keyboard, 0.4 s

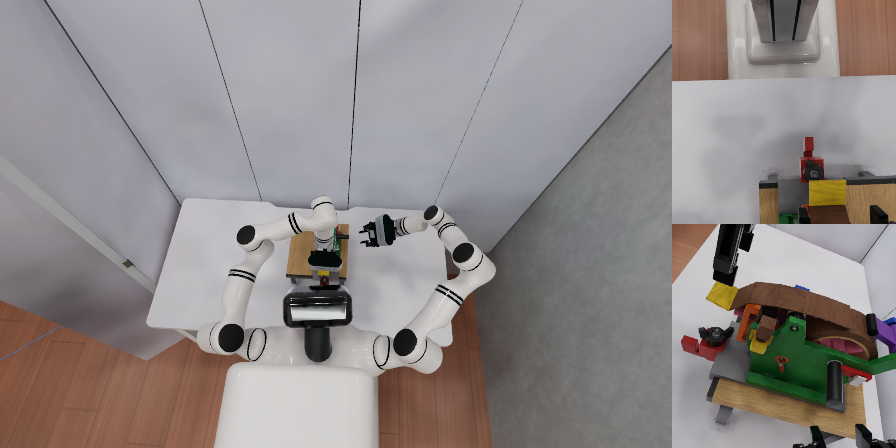R 106 1196 607, -61 77 19, -12 -33 94, 30. L -36 1160 487, -2 100 -5, -100 -2 6, 51. Camera 1465, 0 88 48, 100 0 0

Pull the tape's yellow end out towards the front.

esc
